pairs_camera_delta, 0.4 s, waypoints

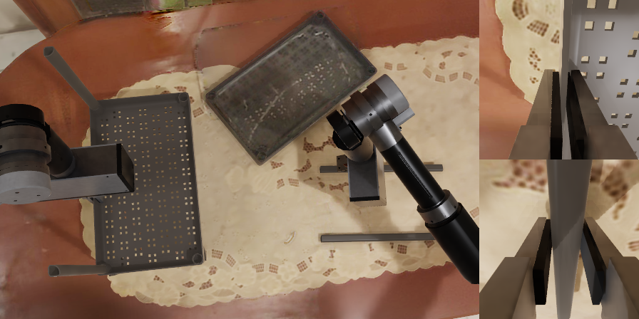R 248 17 869, 40 19 90, -1 -98 21, 13. L -230 61 770, 0 34 94, 99 -10 4, 3. Camera 872, 1 -21 -98

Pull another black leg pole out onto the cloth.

R: position x=-1 y=+0 z=+3 rotation rx=+0.0 ry=+0.3 rz=+0.0 grip=+17 | L: position x=+1 y=-1 z=+0 rotation rx=+0.3 ry=-0.2 rz=+0.0 grip=-3
